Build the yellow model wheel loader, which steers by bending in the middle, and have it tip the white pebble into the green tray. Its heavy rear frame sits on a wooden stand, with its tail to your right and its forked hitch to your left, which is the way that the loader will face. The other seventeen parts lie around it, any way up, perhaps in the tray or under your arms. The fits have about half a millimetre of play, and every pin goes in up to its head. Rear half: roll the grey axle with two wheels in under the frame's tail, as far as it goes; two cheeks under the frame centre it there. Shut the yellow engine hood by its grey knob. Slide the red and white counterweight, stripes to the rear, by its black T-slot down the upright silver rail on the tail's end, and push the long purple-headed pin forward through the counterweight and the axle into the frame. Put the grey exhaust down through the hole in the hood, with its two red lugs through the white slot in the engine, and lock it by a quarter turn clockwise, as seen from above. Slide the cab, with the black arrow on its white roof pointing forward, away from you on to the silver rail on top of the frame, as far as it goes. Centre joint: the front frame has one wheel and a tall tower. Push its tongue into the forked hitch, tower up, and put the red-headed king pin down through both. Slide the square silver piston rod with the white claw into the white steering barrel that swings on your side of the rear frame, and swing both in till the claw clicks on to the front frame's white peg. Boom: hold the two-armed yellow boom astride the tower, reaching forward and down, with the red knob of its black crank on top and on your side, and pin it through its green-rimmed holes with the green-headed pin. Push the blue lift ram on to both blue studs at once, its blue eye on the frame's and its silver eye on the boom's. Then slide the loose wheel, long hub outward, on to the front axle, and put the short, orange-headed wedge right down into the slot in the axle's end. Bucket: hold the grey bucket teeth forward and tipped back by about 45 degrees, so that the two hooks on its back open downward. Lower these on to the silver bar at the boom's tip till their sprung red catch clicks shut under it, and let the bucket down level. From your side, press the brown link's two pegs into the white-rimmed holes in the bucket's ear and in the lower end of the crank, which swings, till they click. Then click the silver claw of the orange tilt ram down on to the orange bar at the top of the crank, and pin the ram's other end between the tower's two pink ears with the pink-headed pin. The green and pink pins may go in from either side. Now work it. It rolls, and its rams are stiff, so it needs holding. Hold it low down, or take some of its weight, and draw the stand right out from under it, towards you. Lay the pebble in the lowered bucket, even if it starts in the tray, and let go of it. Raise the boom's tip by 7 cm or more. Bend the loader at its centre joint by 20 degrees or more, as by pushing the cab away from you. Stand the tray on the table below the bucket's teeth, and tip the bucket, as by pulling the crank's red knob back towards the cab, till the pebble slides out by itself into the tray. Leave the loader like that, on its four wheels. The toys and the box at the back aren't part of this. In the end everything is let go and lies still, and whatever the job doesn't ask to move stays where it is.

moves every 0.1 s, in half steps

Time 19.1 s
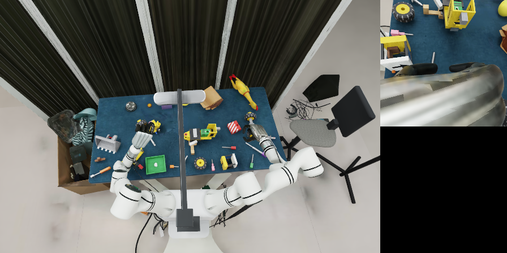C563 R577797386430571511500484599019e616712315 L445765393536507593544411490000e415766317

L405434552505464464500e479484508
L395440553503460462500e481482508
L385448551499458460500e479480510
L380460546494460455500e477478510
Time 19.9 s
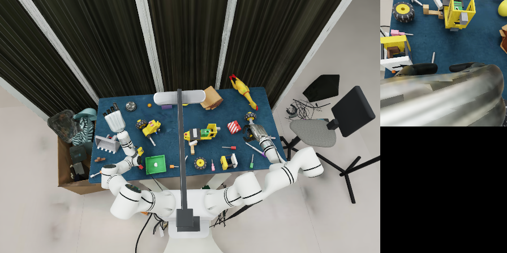C563 R577797386430571511500484599019e616712315 L399754412483516597482402513000e405757320

L435550529470480449500e483474511
L462562525468486451500e481472508
L488570521464492453500e483474509
L517574517462500455500e483472509
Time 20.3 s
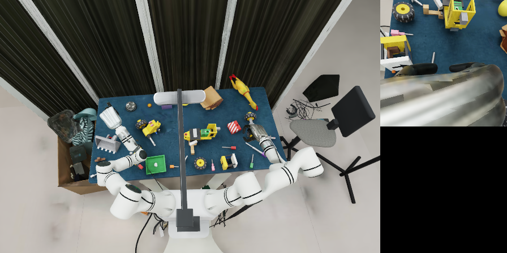C563 R577797386430571511500484599019e616712315 L393768416485546587449421533000e402751322

L539570511463506459500e483472507
L560566503463512463500e485474507
L577558494465516467500e486472505
L587548487466520471500e488474505
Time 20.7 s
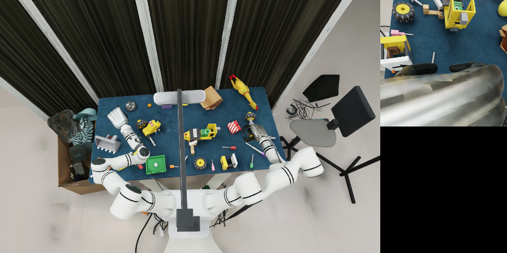C563 R577797386430571511500484599019e616712315 L406782416507570571436448557000e398746323

L592540482468522473500e488476503
L588530475472522478500e490478503
L585522471477522482500e492482503
L575516472481520486500e494484503
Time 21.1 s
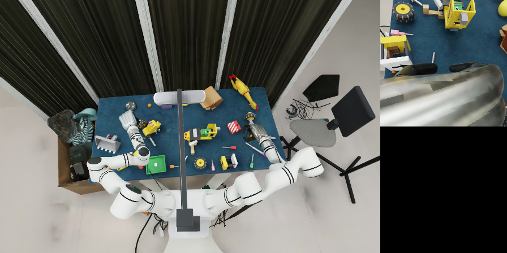C563 R577797386430571511500484599019e616712315 L424789410528580553441471575000e396742324

L560512475485516489500e496488502
L544506482491512491500e496490502
L525502488494508496500e498494502
L510500495e500498502
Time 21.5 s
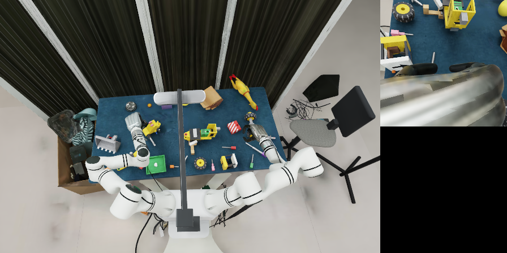C563 R577797386430571511500484599019e616712315 L432790407535582545446478581000e396740324

hold
hold
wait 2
L500516502500500500522
L502532502500500500522
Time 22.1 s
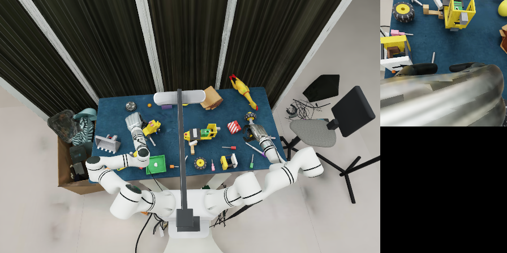C563 R577797386430571511500484599019e616712315 L432792407535582545446478581009e396741324

L502544502498500500535
L502546502500500500527
L502554502500500500535
L504558500498500502526
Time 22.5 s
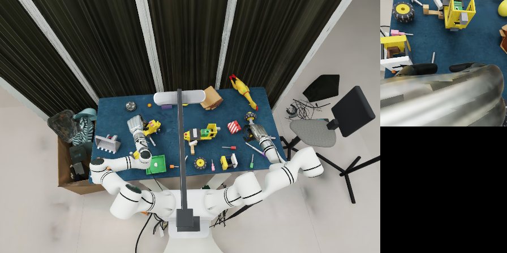C563 R577797386430571511500484599019e616712315 L432802407535582545446479581052e398746323

L504540500500500502513
L508530505500500500508
L507530509500500500507
L509528509500500500505
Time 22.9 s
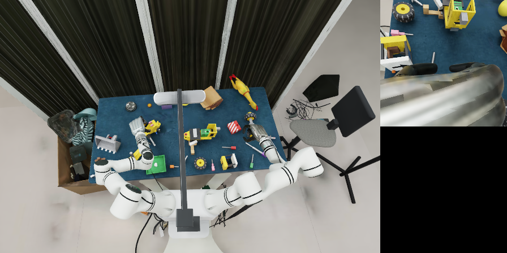C563 R577797386430571511500484599019e616712315 L433809408535582545445479581059e401750323

L507522507
L505518506
L505516506
L508514505
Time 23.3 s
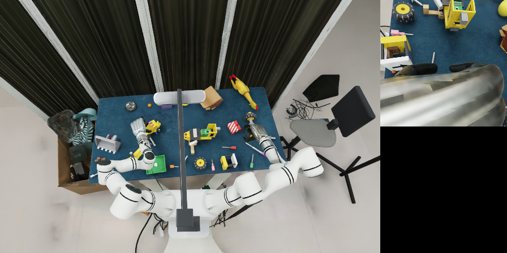C563 R577797386430571511500484599019e616712315 L434812410535582546445479581059e403752323

L508514505
L506514504
L504510504
L504506502
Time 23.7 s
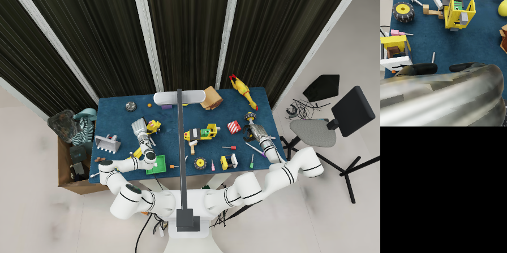C563 R577797386430571511500484599019e616712315 L434814410535582545445479581059e404753323

hold
hold
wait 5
L502504502
L504510504
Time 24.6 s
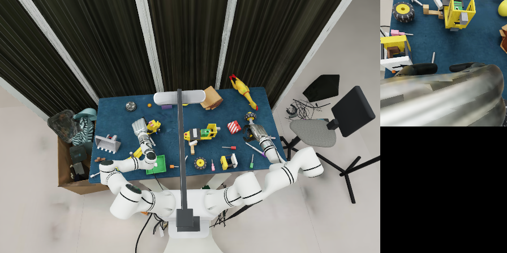C563 R577797386430571511500484599019e616712315 L435815411535582546445478581059e405754324

L506512504
L507512507
L507512507
L508512505
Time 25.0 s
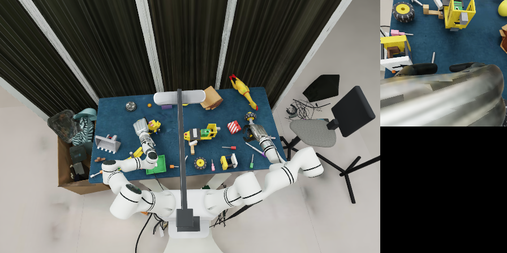C563 R577797386430571511500484599019e616712315 L436818412535582546445479581059e407755324

L506510504
L505510506
L505512506
L506510504
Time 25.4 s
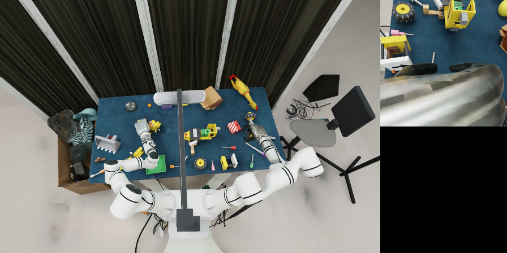C563 R577797386430571511500484599019e616712315 L437820413535582546445479581059e409756325

L506510504
L505510506
L505510506
L502504502
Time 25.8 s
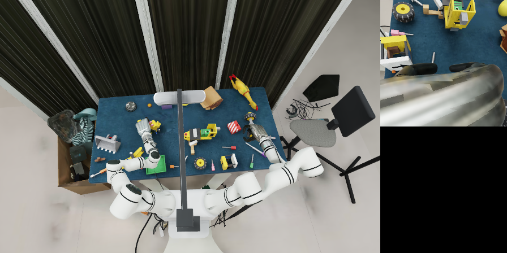C563 R577797386430571511500484599019e616712315 L438822414535582545445479581059e411757325

hold
hold
hold
L500500500500500500460
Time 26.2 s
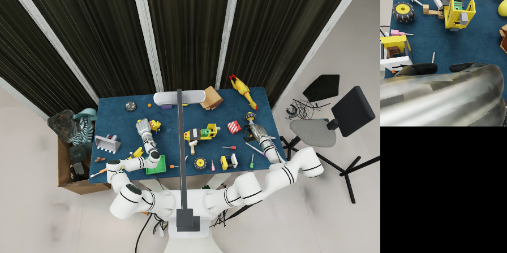C563 R577797386430571511500484599019e616712315 L439822414535582545445479581052e411757325

L498500500500500500460
L498500500500500500461
L498500500498500500461
L498500500498500500461
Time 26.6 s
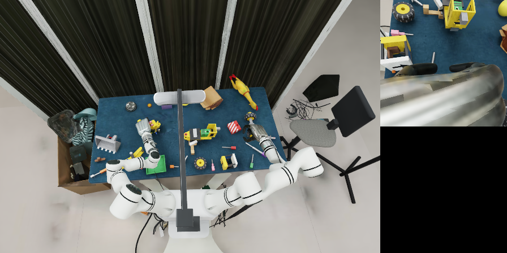C563 R577797386430571511500484599019e616712315 L438822414535582545446479581045e411757325

hold
hold
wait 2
L513474493498508498490
L523448484497516494490
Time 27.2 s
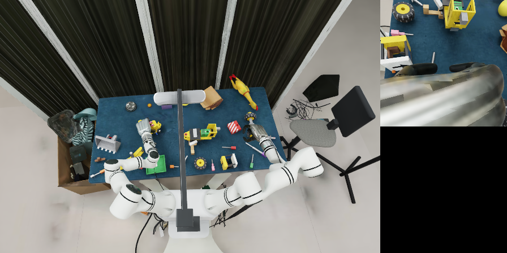C563 R577797386430571511500484599019e616712315 L441819412538583541449482584045e408755325

L523454488499516494490
L513478491500512496490
L513492491498510496490
L511492493498508498490
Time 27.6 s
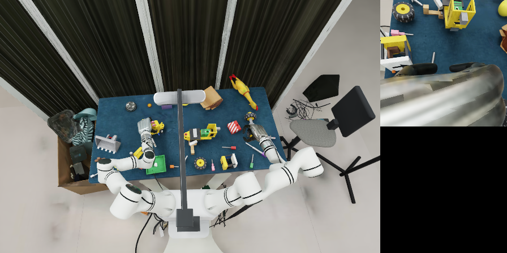C563 R577797386430571511500484599019e616712315 L444815410545582536456485588045e403750324

L508492495500508498490
L508492495500508498490
L508492495500508498490
L506492497
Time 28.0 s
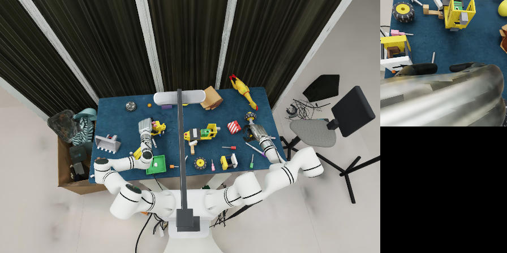C563 R577797386430571511500484599019e616712315 L446814408548581533460487591045e401748324

L502494500
L500494502
L498496504
L498496504
L498496504
L498494504
L498494504
L498496502
L500496502
L500496502
L500496502
L500496502
L500496502
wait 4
L519492488497514494490
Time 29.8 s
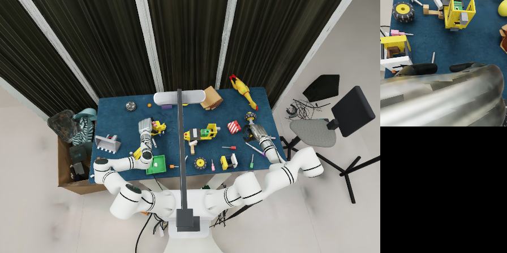C563 R577797386430571511500484599019e616712315 L447813408550581532462487592045e400747323

L540486473493526487490
L545486464491530485490
L543488461491530487490
L545490464491532489490
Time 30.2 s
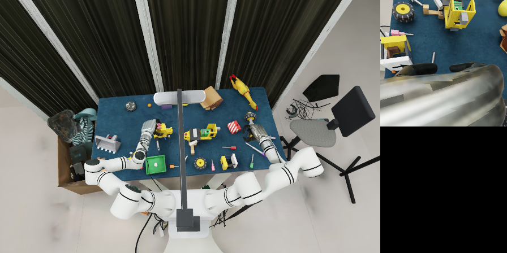C563 R577798386430571511500484599019e616712315 L457810401563576516482495598045e393741320

L545490468493530489490
L526494478495518492490
L521508492498506496490
L522516498
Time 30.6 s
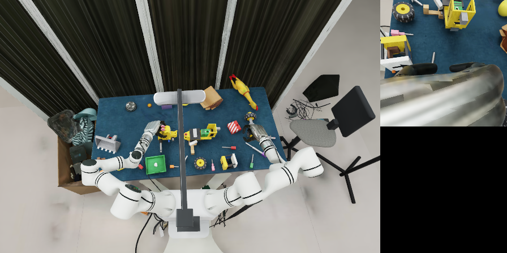C563 R577798386430571511500484599019e616712315 L463810398567574507492498600045e392739319

L526520496498502498490
L520516498
L514514499
L514512499
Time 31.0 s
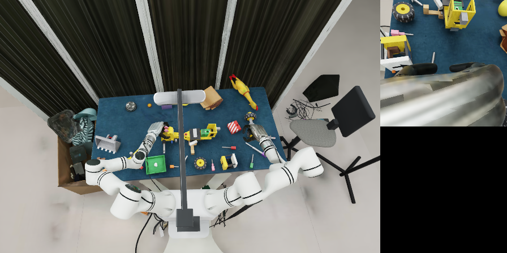C563 R577798386430571511500484599020e616712315 L468813398568573506493498600045e394742321

L512512499
L512510499
L512510499498502500490
L508510499
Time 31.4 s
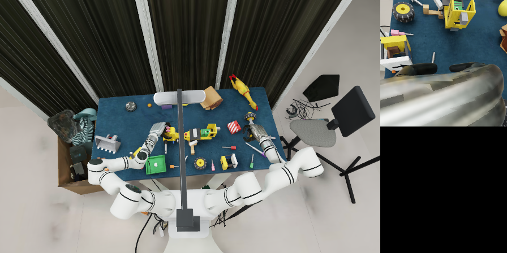C563 R577798386430571511500484599020e616712315 L470814398568573505494498600045e396744322

L504508498
L502504496
L500502498
L500502498
L500504498
L500504498
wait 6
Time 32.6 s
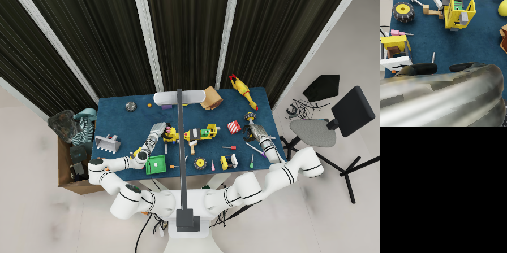C563 R577798386430571511500484599020e616712315 L470815398568573505494499600045e396744322

L506500499
L510500499
L514500499502498498490
L516500499
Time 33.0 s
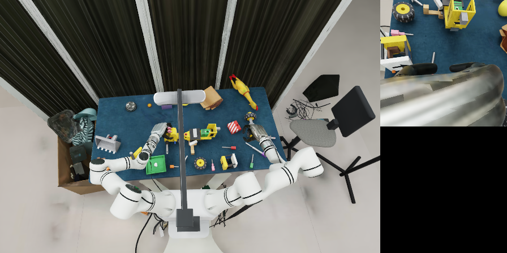C563 R577798386430571511500484599020e616712315 L472815397568573505493499600045e397745322

L516500499
L514498503
L510498501
L512500499
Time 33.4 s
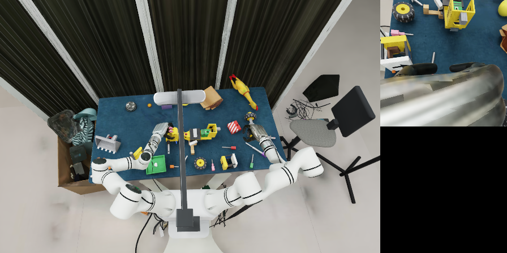C563 R577798386430571511500484599020e616712315 L474815398568573506493498600045e399746323

L516500499
L512500499
L508500503
L510500503
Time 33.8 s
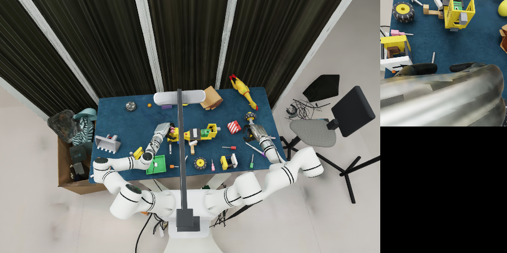C563 R577798386430571511500484599020e616712315 L477815398569573506493498600045e400747324

L510500501
L508500501
L506500502
L506500502
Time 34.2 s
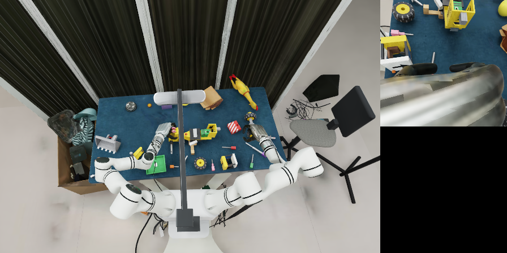C563 R577798386430571511500484599020e616712315 L478815398569572506493498600045e401748325

hold
hold
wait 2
R499530494495504490508
R497560488490508479508
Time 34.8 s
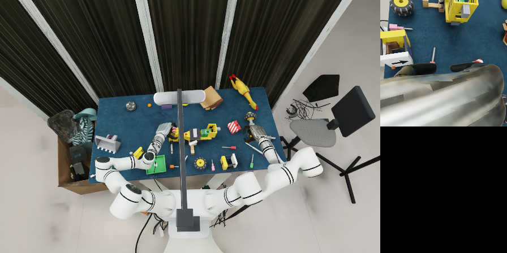C563 R578802386436576511501486599023e616714316 L479815398569573506493498600045e402748325

R491544489489508491505
R493542491489510491508
R497560492490510479508
R491544491491508489505
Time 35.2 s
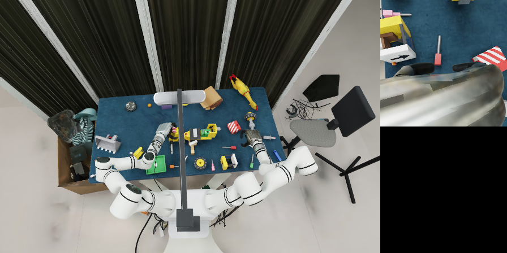C563 R576813383445583508505493600029e615720320 L479815398569573506493498600045e402748325

R495538492491508491506
R499546494491508483506
R493546489491508487500
R492536495495506494500
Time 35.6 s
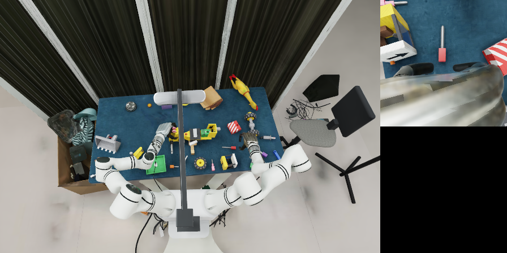C563 R575821382454589506510498600031e613726324 L479815398569573506493498600045e402748325

R492528499
R492524501498502498500
R496520500
R494516500500500498500
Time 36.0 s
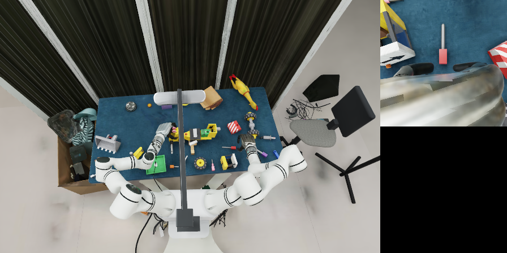C563 R574826382455589505511499599031e611731326 L479815398569573506493498600045e402748325

R496514500
R496514500498502498500
R498512500
R496512502
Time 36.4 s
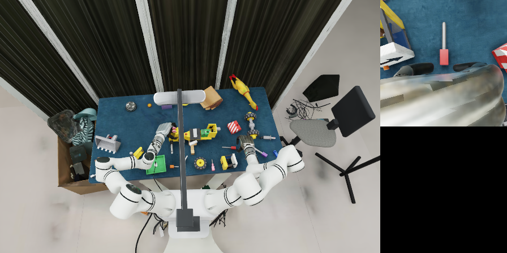C563 R573829382456590505511500599031e610733326 L479815398569573506493498600045e402748325

R498506502
hold
hold
hold
R498504502500500498500
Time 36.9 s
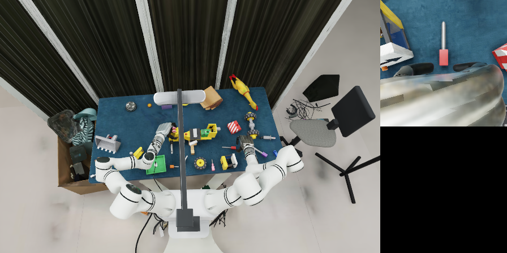C563 R573830382457590505511500599031e610734327 L479815398569573506493498600045e402748325

R494510501
R492512501
R494512503
R494512503
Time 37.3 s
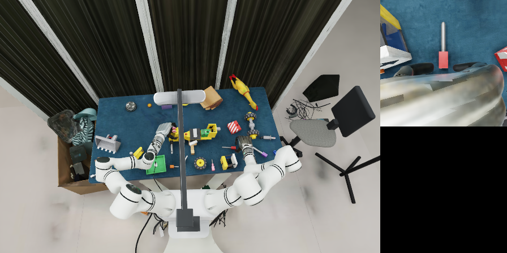C563 R571832382457590505511500599031e608737327 L479815398569573506493498600045e402748325

R494508501
R496508502
R496510504
R494512501
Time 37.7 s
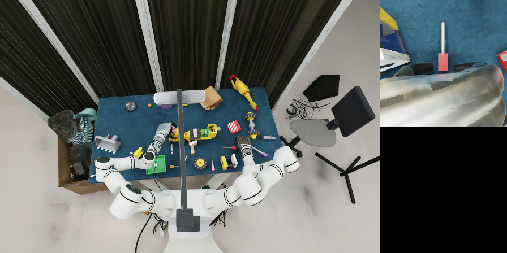C563 R570834382457590505511500599031e607739328 L479815398569573506493498600045e402748325

R492512501502500498500
R496508502
R498508500
R502510502
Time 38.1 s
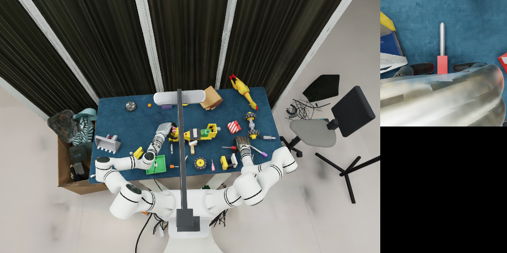C563 R569836383458591506511499599031e606742328 L479815398569573506493498600045e402748325

R500512500
R500512498
R500512496
R500500500
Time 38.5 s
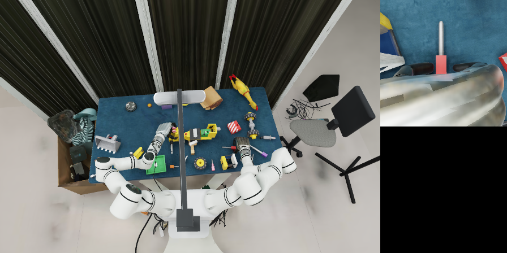C563 R569837383458591506511498599032e606743327 L479815398569573506493498600045e402748325

hold
hold
hold
hold
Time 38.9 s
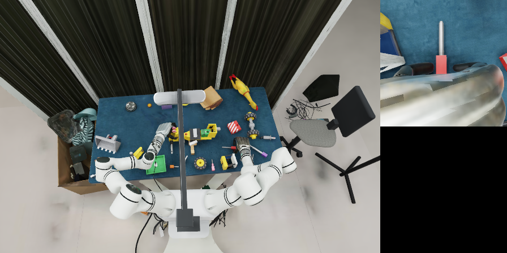C563 R569837383458591506511499599032e606743328 L479815398569573506493498600045e402748325

R500500500502500500492
R500500500502500500492
R500502498500500500487
R500502496498500502488
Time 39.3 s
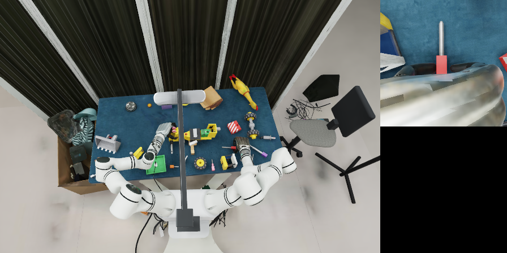C563 R569837383458590506511499599020e606743327 L479815398569573506493498600045e402748325

R500502496498500502481
R500502496500500500485
R500502496500502500490
R500500498500500500490
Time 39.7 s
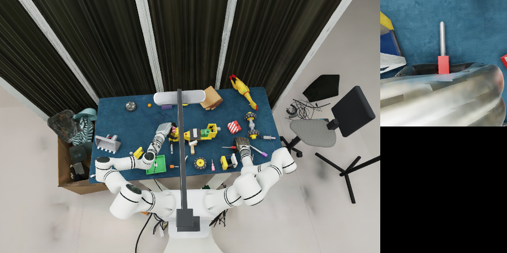C563 R569838382457590506512499599015e606742327 L479815398569573506493498600045e402748325

R500500498500500500490
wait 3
R516464505500508500490
R531428513500518500490
R553418533502530500490
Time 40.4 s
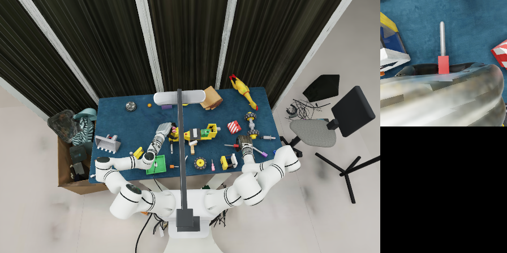C563 R573829384458590508520500598015e608736328 L479815398569573506493498600045e402748325

R561428535502536500490
R566442530502538500490
R562452525502538500490
R563464517500538500490
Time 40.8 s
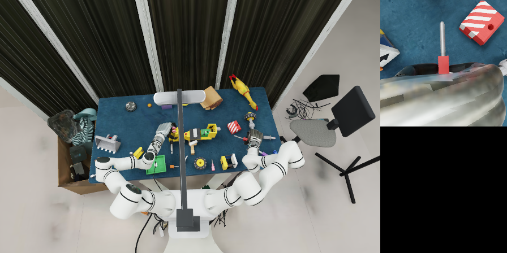C563 R586818389462590520546500589015e609728329 L479815398569573506493498600045e402748325

R561470515502536500490
R559474509502536500490
R558476505500538500490
R556480501500538500490
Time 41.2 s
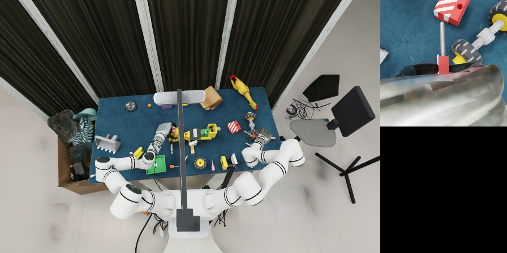C563 R598814390468590529568500574015e609725330 L479815398569573506493498600045e402748325

R554482497502538498490
R549484490502538498490
R543488488500538500490
R542492483500538500490
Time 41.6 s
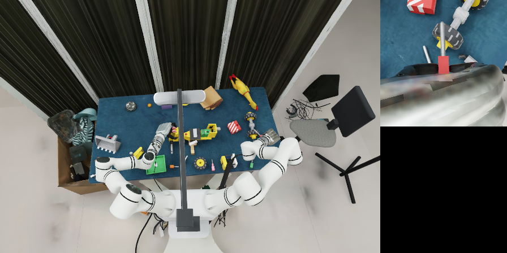C563 R609811388478591537585500552015e607726332 L479815398569573506493498600045e402748325

R540492479502538500490
R534496475502536500490
R530496472500536500490
R525500470500538500490
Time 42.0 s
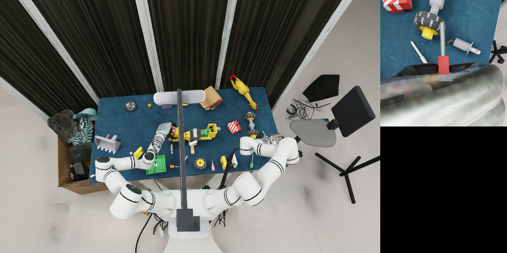C563 R616810382489590541596499527015e606729333 L479815398569573506493498600045e402748325

R523502468502538500490
R515506463500536500490
R513506463500538500490
R507508462500538500490
